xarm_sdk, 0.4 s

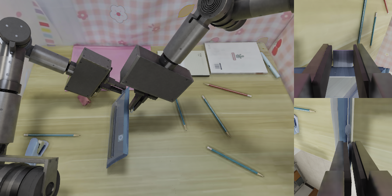R 433 100 153, -24 51 -83, -8 -86 -50, 3. L 533 147 85, -7 -81 -58, 14 -58 80, 17. Camera 212 81 586, 49 -4 -87, -4 -100 2
right.set_servo_cartesian([433.3, 100.1, 153.4, -148.7, 14.2, 3.3])
right.set_gripper_position(34)
left.set_servo_cartesian([533.1, 147.5, 84.9, 125.9, 9.2, 1.3])
left.set_gripper_position(179)

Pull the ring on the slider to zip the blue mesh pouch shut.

right.set_servo_cartesian([453.0, 100.9, 149.7, -148.4, 14.3, 3.5])
right.set_gripper_position(0)
left.set_servo_cartesian([533.0, 147.5, 84.8, 125.9, 9.3, 1.4])
left.set_gripper_position(0)
